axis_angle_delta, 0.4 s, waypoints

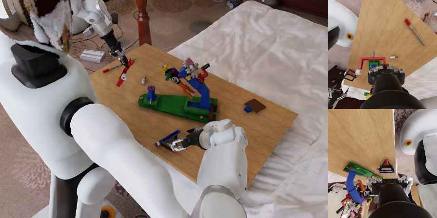R 321 -195 202, 11 74 -66, -99 15 0, 100. L 461 255 244, 24 -38 -89, 83 56 -1, 11. Camera -198 -616 1003, 52 49 -70, 69 -72 0

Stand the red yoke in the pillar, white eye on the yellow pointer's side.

right position: 0.0 0.0 0.0; gripper: 10.1
left position: 4.6 -10.4 4.5; rotation: -0.81 -0.58 -0.07 28.0; gripper: 0.0
